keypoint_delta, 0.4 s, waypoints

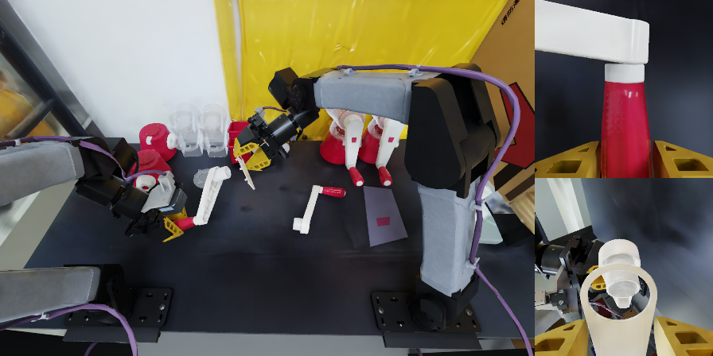R -53 399 364, -80 45 -39, 51 86 -5, 36. L -188 470 233, 68 73 -10, -4 -10 -99, 26. Camera 553, 0 79 61, 100 0 0

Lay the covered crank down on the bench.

R497487496502503499493492502 L501491502513489528511484476
